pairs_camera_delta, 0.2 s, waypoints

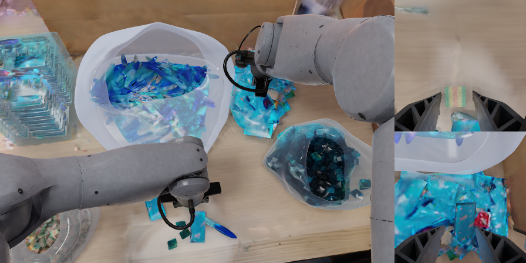R 157 -148 870, 0 1 100, 16 -99 2, 30. L -15 185 842, 0 46 89, 99 -15 7, 31. Camera 843, 0 -47 -88

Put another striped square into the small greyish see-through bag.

R: position x=+0 y=+0 z=+0 grip=-1 | L: position x=-1 y=+0 z=+0 rotation rx=-0.1 ry=-0.1 rz=+0.0 grip=-7
